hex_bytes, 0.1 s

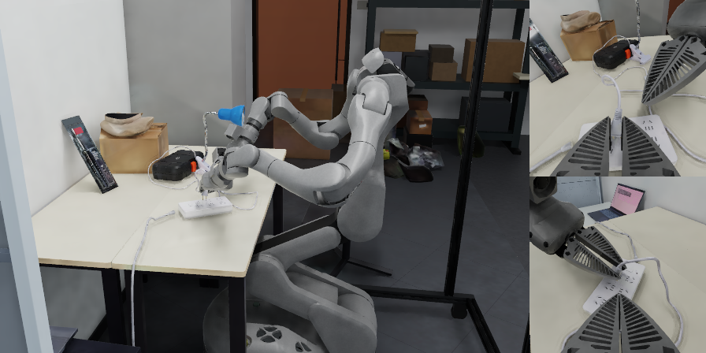R -166 705 1880, -48 68 -55, -75 0 66, 0. L -210 714 1822, -38 56 74, 93 18 33, 18. Camera 803, 0 34 94, 100 0 0

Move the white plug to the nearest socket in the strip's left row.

7A182779B7C3807833FFF8048557F9800800800FFF
